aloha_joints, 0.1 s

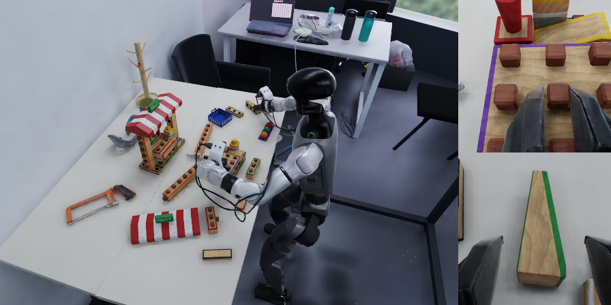R joints 0 -76 20 0 94 -8 -32, 282 -406 46, 72 -49 -50, -56 -83 0, 49. L joints -58 45 -37 25 -29 6 -77, 303 43 92, -8 -87 -49, -100 9 0, 13. Camera 13 864 972, 23 -68 -70, -95 -31 0
[-1.014, 0.791, -0.651, 0.442, -0.513, 0.100, -1.336, 0.16, 0.000, -1.323, 0.357, 0.008, 1.643, -0.147, -0.558, 0.60]

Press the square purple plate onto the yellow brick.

[-0.997, 0.791, -0.649, 0.432, -0.514, 0.093, -1.324, 0.01, 0.000, -1.323, 0.357, 0.008, 1.643, -0.147, -0.558, 0.61]
